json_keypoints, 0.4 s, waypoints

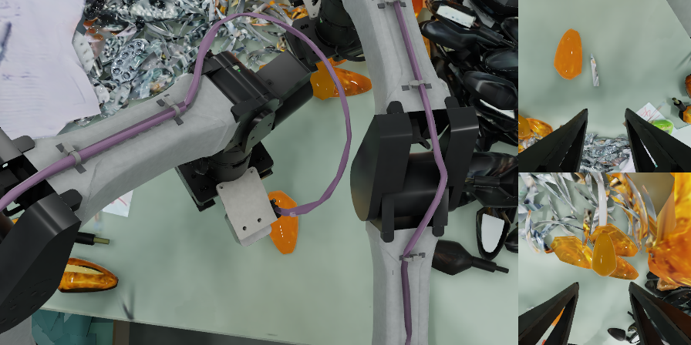R 483 -108 89, 8 -3 -100, 52 -85 7, 64. L 263 14 96, -2 2 -100, -62 78 2, 49. Camera 4 -3 839, 36 -4 -93, 13 -99 9
{"right": {"points": [473.6, -103.8, 208.4, 461.5, -71.7, 86.0, 505.2, -143.6, 91.8]}, "left": {"points": [265.0, 11.5, 216.3, 241.5, 40.8, 97.1, 284.7, -13.6, 95.5]}}

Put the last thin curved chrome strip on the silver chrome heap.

{"right": {"points": [458.4, -106.1, 240.2, 448.6, -73.2, 117.7, 492.4, -145.6, 124.1]}, "left": {"points": [273.2, -4.1, 211.0, 249.6, 22.8, 91.3, 294.4, -30.7, 90.8]}}
